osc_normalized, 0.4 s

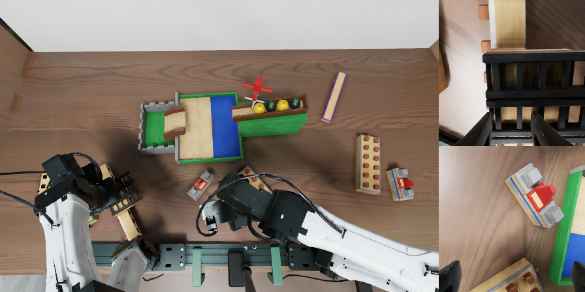R 151 30 144, 24 43 -87, 90 24 37, 77. L 161 364 103, 13 10 -99, 52 -86 -1, 29. Camera 60 37 806, 34 2 -94, 0 -100 -2

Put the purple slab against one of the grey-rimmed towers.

[0.024, 0.006, 0.044, 0.000, -0.004, -0.004, -0.27, -0.007, -0.007, 0.032, 0.002, -0.003, -0.001, 0.39]
